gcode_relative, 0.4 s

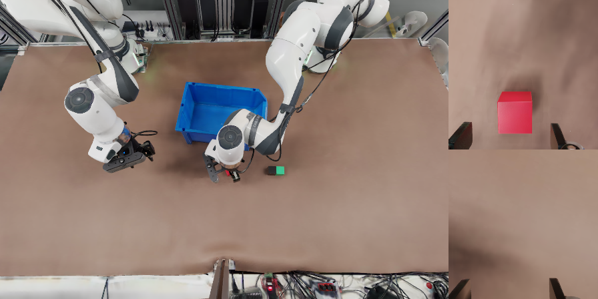R 607 -305 178, 16 6 -99, 36 -93 0, 70. L 602 43 56, -1 2 -100, -94 -35 0, 70. Camera 829 27 939, -34 -2 -94, 0 100 -2

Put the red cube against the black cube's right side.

T1 G91 G1 X0.0 Y0.0 Z0.0 A0.0 B0.0 C0.0 S70.4
T2 G91 G1 X0.1 Y0.6 Z-17.2 A0.0 B0.2 C-0.1 S69.7
